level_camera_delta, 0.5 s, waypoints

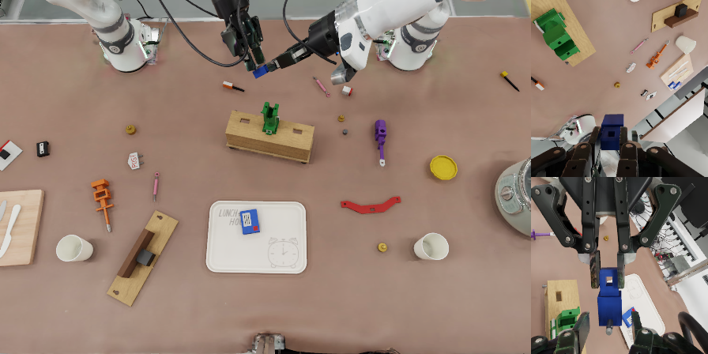R -39 650 515, 36 67 -64, -40 -51 -76, 44. L 9 636 500, -77 64 3, -44 -49 -75, 20. Camera 1050, -2 94 33, 100 2 0

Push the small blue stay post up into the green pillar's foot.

R507507492501501499501 L500500500500500500481
